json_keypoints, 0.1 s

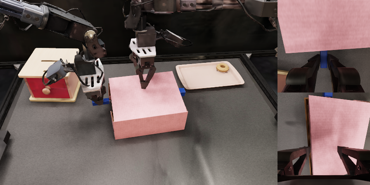R 195 7 98, -22 -2 -97, -97 -10 22, 59. L 163 134 58, -1 0 -100, -100 -9 0, 14. Camera -314 55 530, 73 -6 -69, -8 -100 0
{"right": {"points": [221.3, 9.3, 215.0, 233.1, 10.3, 89.1, 156.1, 2.7, 106.9]}, "left": {"points": [163.8, 133.4, 177.7, 146.5, 132.2, 57.8, 179.9, 135.2, 57.6]}}

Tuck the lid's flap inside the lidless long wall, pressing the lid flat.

{"right": {"points": [213.1, 10.3, 214.3, 233.1, 11.3, 89.4, 154.3, 3.6, 102.4]}, "left": {"points": [163.6, 133.4, 177.7, 153.2, 132.8, 57.7, 173.1, 134.6, 57.6]}}
